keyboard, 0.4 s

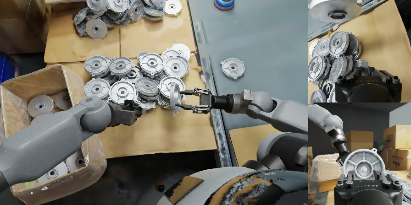R 92 741 324, -99 0 10, 10 0 99, 49. L -50 820 304, 41 84 36, -9 43 -90, 18. Camera 983, 0 92 38, 100 0 0

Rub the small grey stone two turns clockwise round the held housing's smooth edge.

R> x44 L> d35 r60 w45 i12 e3 l7 x18
